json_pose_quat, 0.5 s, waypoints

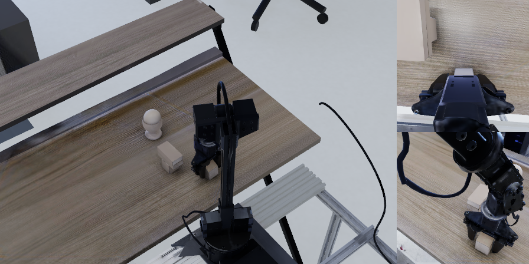R 186 -103 26, 0 -1 -100, 8 -100 1, 41. Camera -451 414 1032, 54 -41 -73, -61 -79 0
{"arm": {"position": [0.186, -0.103, 0.026], "rotation": [0.003, 0.999, 0.041, -0.002], "gripper": 0.041}}

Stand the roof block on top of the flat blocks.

{"arm": {"position": [0.185, -0.102, 0.026], "rotation": [0.001, 0.999, 0.038, 0.000], "gripper": 0.019}}
